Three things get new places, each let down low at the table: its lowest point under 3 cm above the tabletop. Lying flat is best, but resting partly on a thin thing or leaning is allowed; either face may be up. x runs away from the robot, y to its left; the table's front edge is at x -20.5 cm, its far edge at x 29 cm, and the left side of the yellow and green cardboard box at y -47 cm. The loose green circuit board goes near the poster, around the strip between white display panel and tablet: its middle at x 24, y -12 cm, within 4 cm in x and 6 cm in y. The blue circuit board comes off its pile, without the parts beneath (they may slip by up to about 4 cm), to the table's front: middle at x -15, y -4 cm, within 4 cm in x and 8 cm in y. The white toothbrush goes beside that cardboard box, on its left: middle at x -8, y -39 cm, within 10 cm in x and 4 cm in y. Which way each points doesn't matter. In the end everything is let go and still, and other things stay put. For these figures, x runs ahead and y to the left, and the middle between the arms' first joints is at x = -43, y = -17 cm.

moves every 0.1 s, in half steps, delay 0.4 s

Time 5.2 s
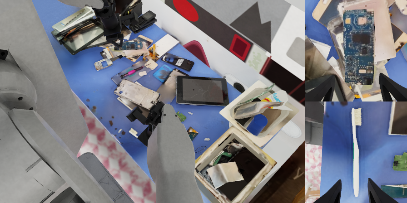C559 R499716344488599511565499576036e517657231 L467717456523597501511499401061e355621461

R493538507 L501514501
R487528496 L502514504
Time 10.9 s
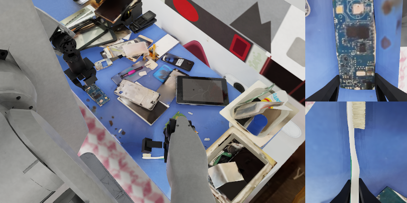C559 R517731335496600499506501600011e521652230 L438731409522596483422506437048e337626451

hold
hold
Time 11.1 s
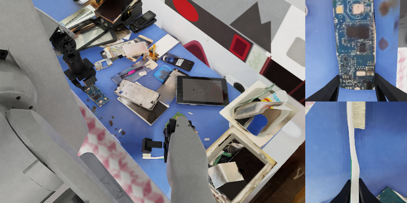C559 R517731335496600499506501600011e521652230 L438731409522596483423506437048e337626451

hold
R501500501500500500521 L500500500500500500515
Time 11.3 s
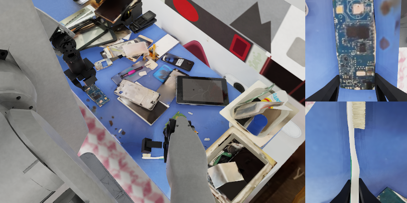C559 R516731335496600499506501600011e521652230 L438731409522596483423506437048e337626451

R500500500500500500521 L500500500500500500515
R500498500500500500517 L500500500500500500514
L500500500
hold
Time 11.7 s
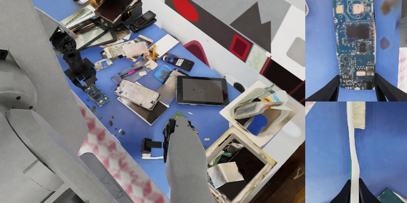C559 R516731335496600499506501600012e521652230 L438731409522596483423506437048e337626451

hold
hold
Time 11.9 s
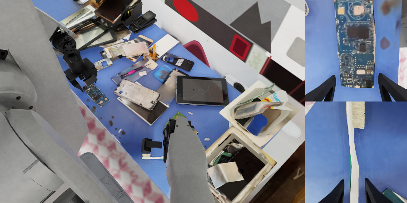C559 R516731335496600499506501600030e521652230 L438731409522596483423506437060e337626451

R501484499500490500500 L500476500
R503466500500480500500 L500454500
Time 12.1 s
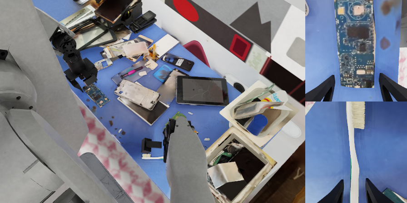C559 R516731335496600499506501600030e521652230 L438731409522596483423506437061e337626451

R502448510501466499500 L492420512
R511436521503458494500 L482400527
R511452550504452496509 L471408541
R510472573504450496509 L464426546
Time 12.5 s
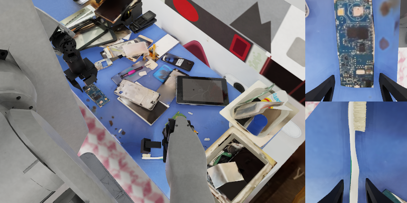C559 R515730335495600499501501600030e521652230 L438729409522596482422506437061e336625451

R509490592504450496512 L469450534
R502494603505450497507 L476464524
